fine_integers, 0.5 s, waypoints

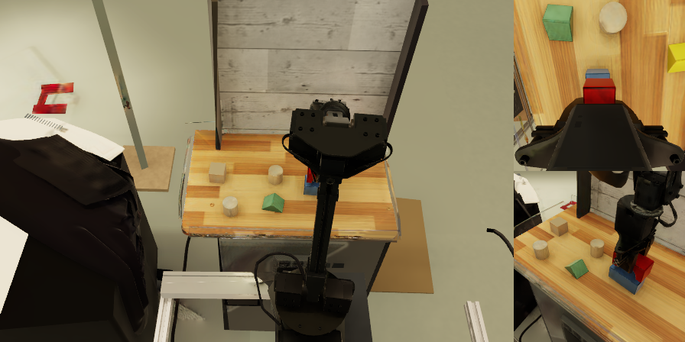R 271 -38 61, 1 -1 -100, 100 -10 1, 29. Camera -298 70 809, 60 2 -80, 2 -100 0
27119,-3812,6110,23183,20990,66,2888

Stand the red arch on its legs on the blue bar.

26919,-3832,5000,23397,20984,-3,0
